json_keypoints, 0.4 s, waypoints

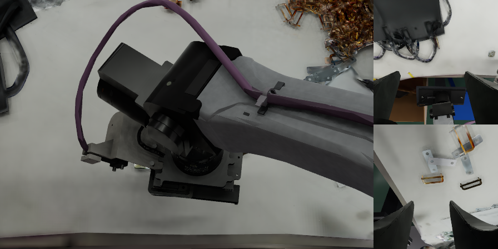R 170 -40 54, -1 -1 -100, 99 -13 -1, 48. L 270 305 306, 44 0 -90, 2 -100 1, 87. Camera 0 -2 703, 35 2 -94, 0 -100 -2
{"right": {"points": [171.0, -38.5, 174.3, 136.3, -35.9, 54.5, 203.3, -44.5, 54.0]}, "left": {"points": [217.0, 304.9, 414.0, 271.3, 251.5, 307.0, 268.8, 358.4, 305.8]}}

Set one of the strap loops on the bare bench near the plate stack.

{"right": {"points": [169.8, -36.9, 131.0, 135.9, -38.2, 11.1, 203.6, -37.3, 11.0]}, "left": {"points": [216.9, 304.9, 414.1, 271.3, 251.5, 307.1, 268.9, 358.5, 306.0]}}
